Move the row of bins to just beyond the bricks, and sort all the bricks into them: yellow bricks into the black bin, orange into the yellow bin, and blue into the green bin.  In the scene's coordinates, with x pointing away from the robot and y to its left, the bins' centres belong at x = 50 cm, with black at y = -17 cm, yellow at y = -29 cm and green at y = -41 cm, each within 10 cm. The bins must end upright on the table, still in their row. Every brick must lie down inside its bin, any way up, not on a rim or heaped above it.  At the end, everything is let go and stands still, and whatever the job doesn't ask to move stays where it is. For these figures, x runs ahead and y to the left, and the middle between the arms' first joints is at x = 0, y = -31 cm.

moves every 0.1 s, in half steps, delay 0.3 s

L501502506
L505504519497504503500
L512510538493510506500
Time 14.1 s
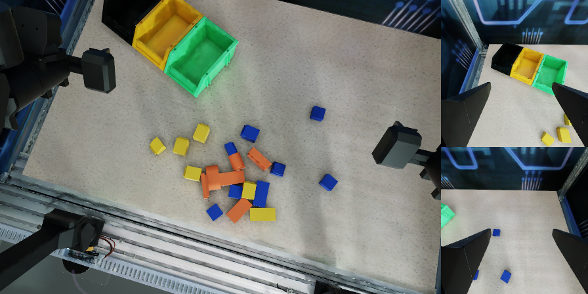C578 R587618283516565574597502478086 L439617320517564575597501477087

L517518558492514508500
L519528574490516509500
L522538585486518510500
L520552594486520510500
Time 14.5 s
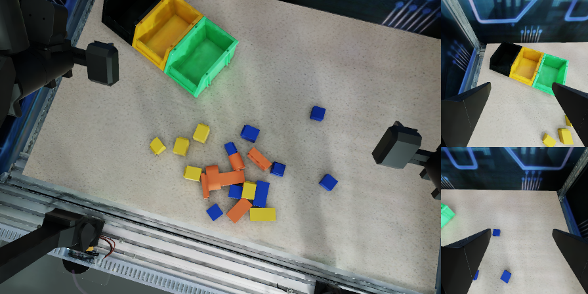C578 R587618283516565574597502478086 L440619325519567572596502473087

L519566598486524510500
L515580599486524508500
L512586596486524508500
L510596586485522506500
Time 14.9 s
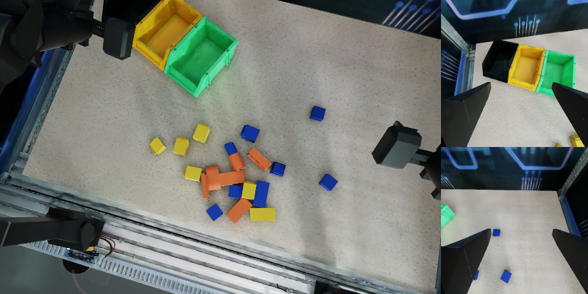C578 R587618283516565574597502478086 L444629343523575562592505460087

L507596575488522503500
L504590563490518502500
L502578549492516502500
L501558535494512500500
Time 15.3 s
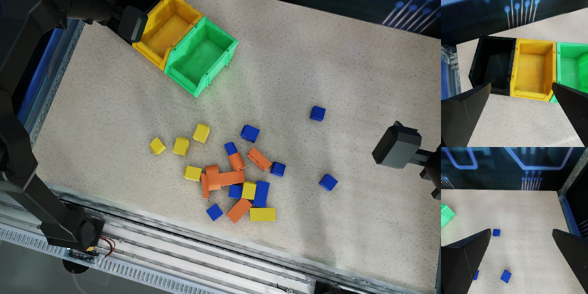C578 R587618283516565574597502478086 L446648360529582549584503445087

L501534520498508499500
L500514508
hold
hold
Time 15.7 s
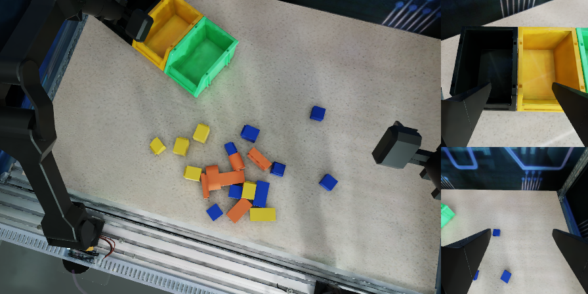C578 R587618283516565574597502478086 L446662369534584542578500437087

hold
hold
L501508506500500500460
L504522509499500502460
L507526511499500502475
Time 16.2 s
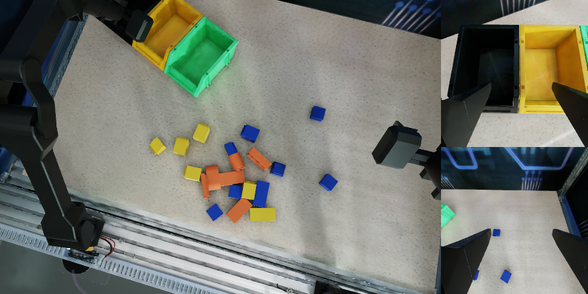C578 R587618283516565574597502478086 L446663370534584541578500437087

L509522510
L507522511500500500510
L507522513
L509522512
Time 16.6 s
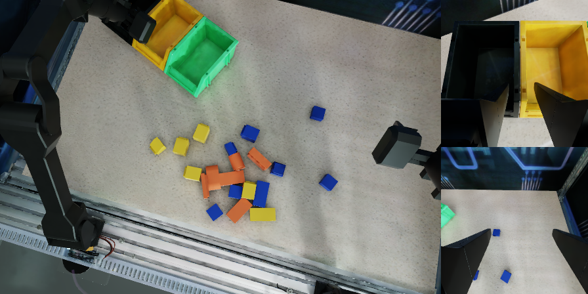C578 R587618283516565574597502478086 L447667371533585541577500436043

L509522510
L509520510500500500485
L507522511500500500485
L506512509500500500473
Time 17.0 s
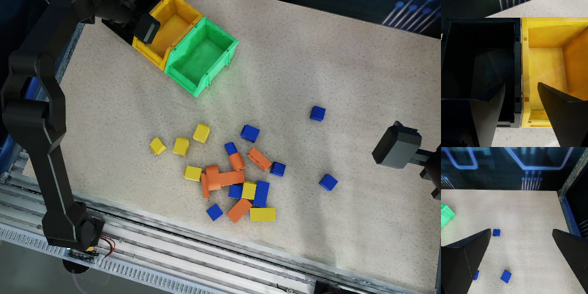C578 R587618283516565574597502478086 L449671373534585541577500436046

L501506504500498500484
L502500500500500500487
L500504500498500500492
L511500493500498500492
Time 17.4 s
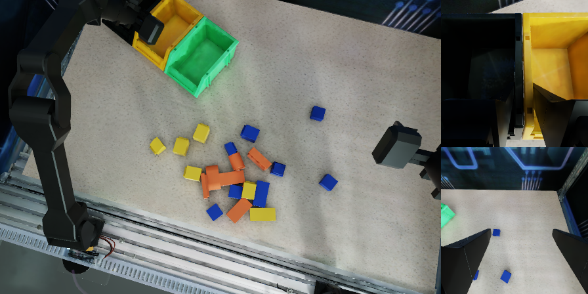C578 R587618283516565574597502478086 L450675375534585541577500436019

L519500487500494500492
L527502483500494500490
L527502483500494498490
L525502483
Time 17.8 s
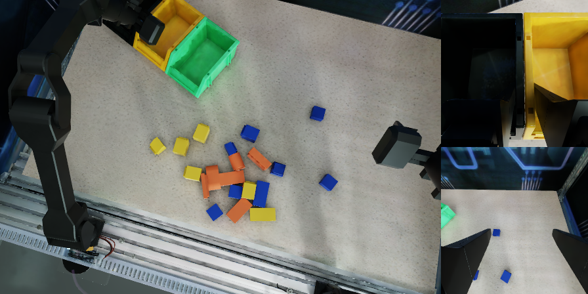C578 R587618283516565574597502478086 L451675374533585541578500437017

L525502483500494500490
L527500483498494500490
L527502483498494500490
L524502481500494500490
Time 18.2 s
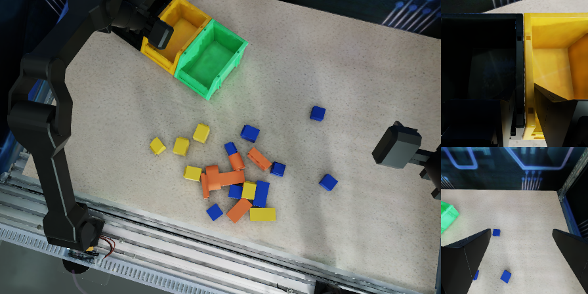C578 R587618283516565574597502478086 L456675371532585543580500440017

L524502481
L525504483500494498490
L525502483
L525500483500494500490
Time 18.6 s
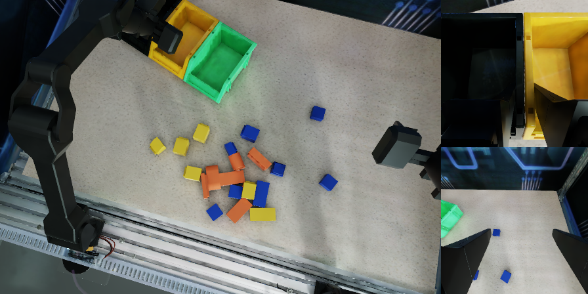C578 R587618283516565574597502478086 L461675367530585544583500444017

L524500481498494500490
L524500481498494500490
L527502483500494498490
L525502483
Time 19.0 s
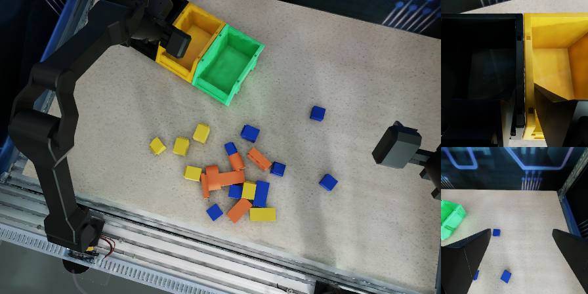C578 R587618283516565574597502478086 L466675364528585545585500447017

L526502481500496500490
L524504481498494500490
L525502483498494500490
L524502481498494500490
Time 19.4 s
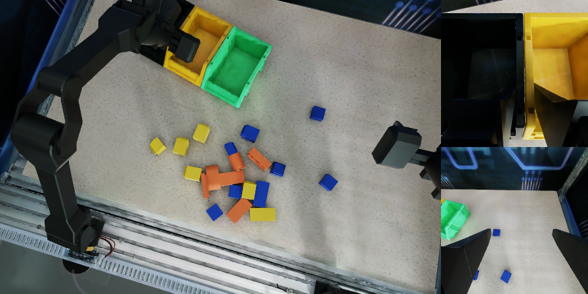C578 R587618283516565574597502478086 L470675361527585546587500450017

L524502481500494500490
L524502481500494500490
L525502483
L525502483500496498490
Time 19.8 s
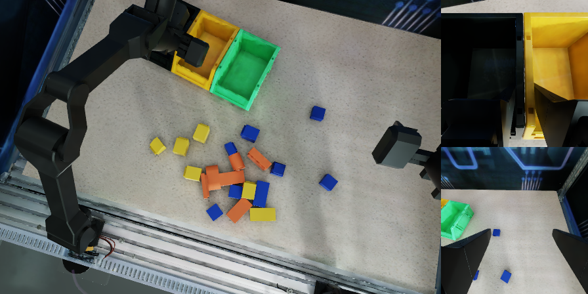C578 R587618283516565574597502478086 L475675357524585547589500454017

L524502481498494499490
L526502481498494500490
L524502481500494500490
L524502481500494498490
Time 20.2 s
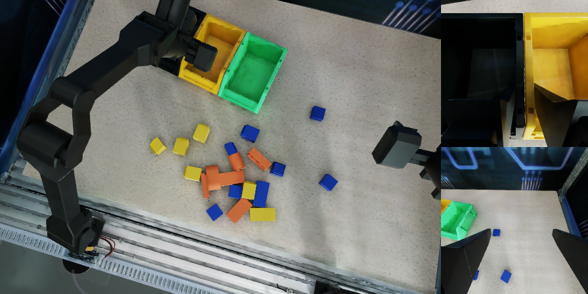C578 R587618283516565574597502478086 L480675354523585548590500456017

L524502481
L525502483500494500490
L527502483
L527502483498494500490
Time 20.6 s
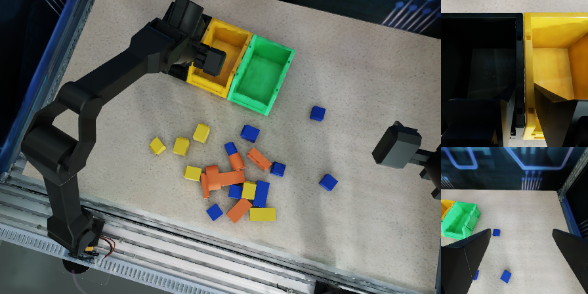C578 R587618283516565574597502478086 L485675351521585548592500460017

L522502482498494500490
L524500481500494500490
L524502481500494498490
L525502483
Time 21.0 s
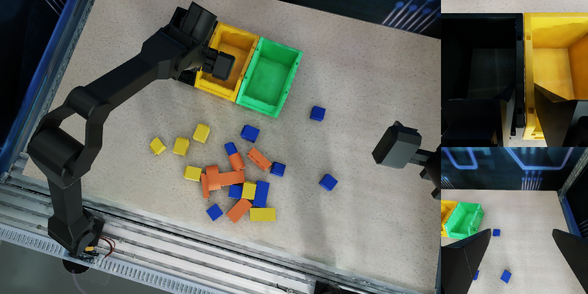C578 R587618283516565574597502478086 L490675347519585549593500464017

L525502483498494500490
L527502483
L526500481500494500490
L513502488
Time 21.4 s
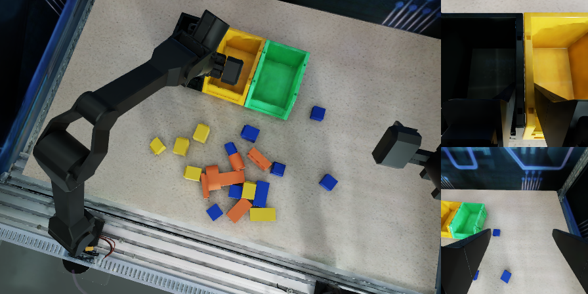C578 R587618283516565574597502478086 L494675344518585550595500467017

L516500490500496500490
L519502487
L526500481500496498490
L526500481500494498490
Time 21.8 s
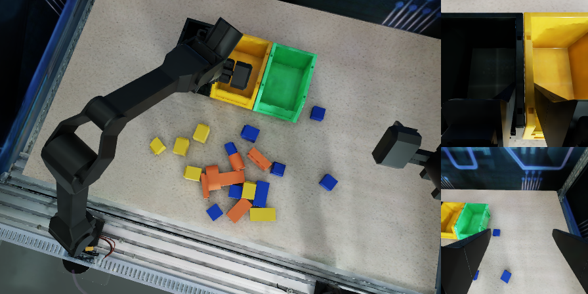C578 R587618283516565574597502478086 L499675341516585550595500470017

L514502490498496500521
L505502497500498500521
L500498498500500500517
L499494494
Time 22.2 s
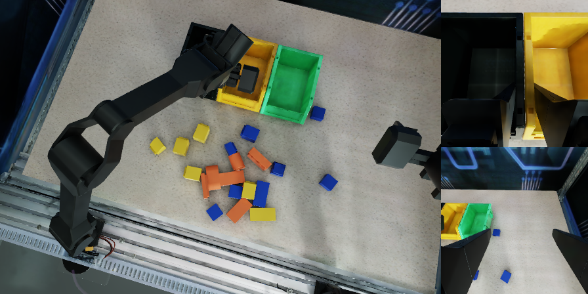C578 R587618283516565574597502478086 L503675338514585551596499474018

L494460477
L487436458
L486424454485502506509
L488428460468506512509
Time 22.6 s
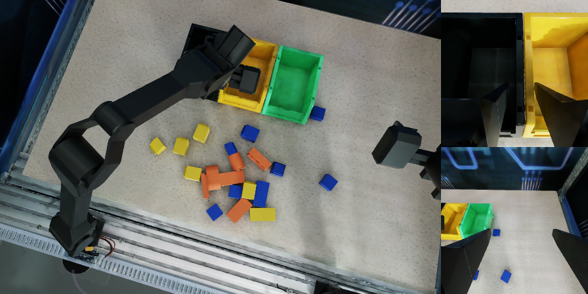C578 R587618283516565574597502478086 L503673337514585550597499474036

L490456478475504508500
L496486493492502502500
L499504502
hold
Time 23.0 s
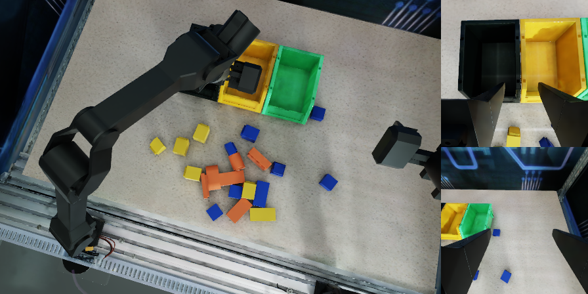C578 R587618283516565574597502478086 L501659329512591540596500472046

hold
hold
L497510486494502501500
L488538454483506506500
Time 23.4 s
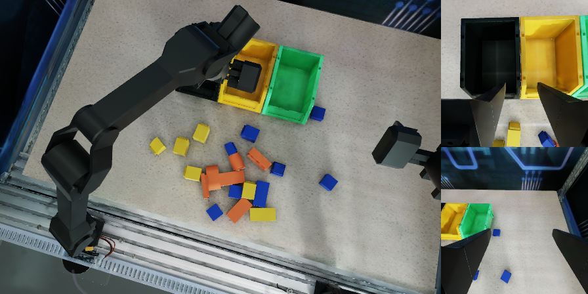C578 R587618283516565574597502478086 L500659329511592538596500472045

L475574409466510511500
L460590378456510513500
L450586368455508516500
L449572381460508514500
L463544421473504509500
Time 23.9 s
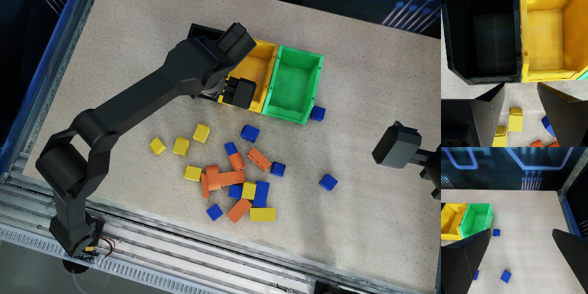C578 R587618283516565574597502478086 L497667316508597523595500468045

L483518467488502503500
L496504493
hold
hold
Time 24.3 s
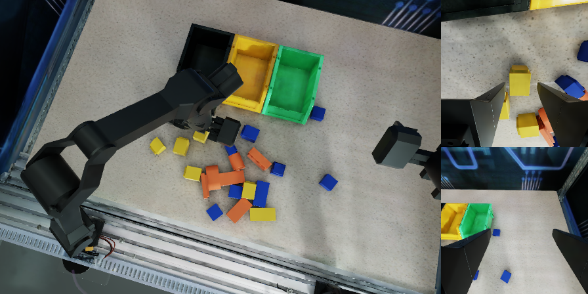C578 R587618283516565574597502478086 L488678297501600500593499464045

hold
L498512500
L498524500502500501500
L498528500
L498530500
L500518500500500500476
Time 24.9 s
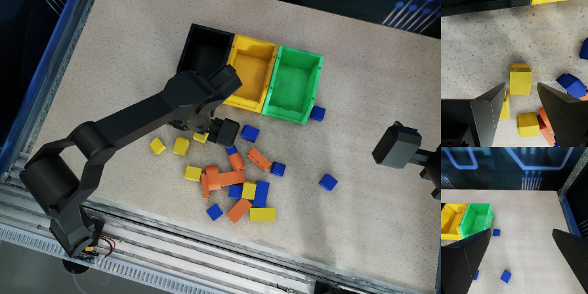C578 R587618283516565574597502478086 L488680296501600500593499464045

L500506500500500500476
L500502498498500500489
L500502498500500500493
L500470516500500500493
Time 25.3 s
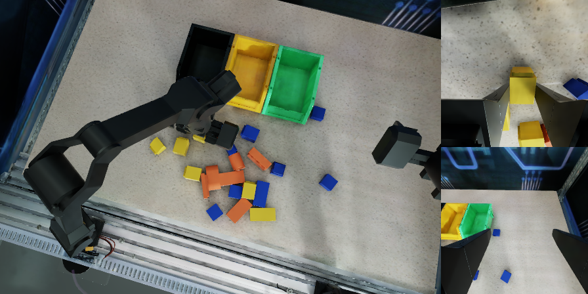C578 R587618283516565574597502478086 L488684296500600501593500464030

L500438533500500500493
L500414558505484497490
L498412573511470493490
L503414584514460492504
